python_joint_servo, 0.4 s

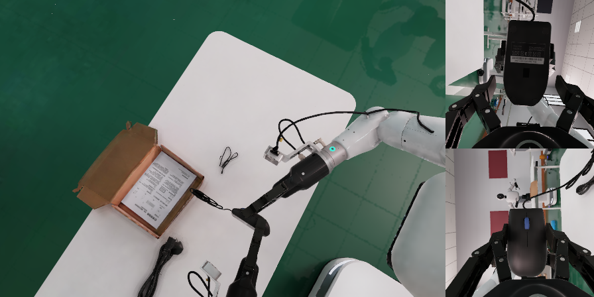R joints 57 -57 -48 33 -18 -80 48, 429 -4 273, 38 92 0, -2 1 -100, 57. L joints -57 53 46 -43 27 79 -60, 387 -10 275, 28 -96 -3, 9 -1 100, 88. Camera 416 120 1191, 16 -24 -96, -83 -55 0
right.servo_j([0.992, -0.999, -0.845, 0.570, -0.307, -1.399, 0.844])
right.gripper.move(0.057)
left.servo_j([-0.995, 0.922, 0.807, -0.746, 0.469, 1.376, -1.041])
left.gripper.move(0.088)

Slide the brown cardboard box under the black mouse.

right.servo_j([1.045, -0.983, -0.866, 0.474, -0.341, -1.486, 0.821])
right.gripper.move(0.016)
left.servo_j([-1.024, 0.837, 0.804, -0.704, 0.489, 1.441, -1.034])
